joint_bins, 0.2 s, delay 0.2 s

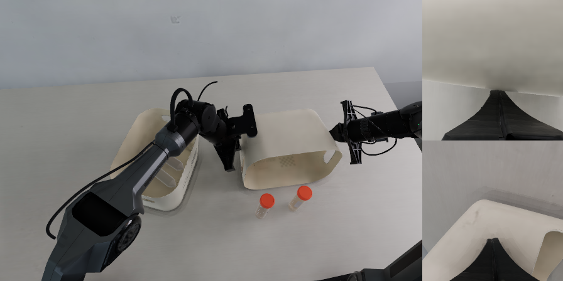R joints -32 110 -67 46 55 29, 379 -391 105, 40 42 -82, -91 8 -40, 0. L joints -42 141 -128 -18 60 60, 390 -132 106, 9 -46 -88, -99 7 -13, 0. Camera 46 -1 733, 51 -9 -85, -18 -98 0

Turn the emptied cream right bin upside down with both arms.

131 124 129 128 127 130 0 125 130 119 133 133 120 0
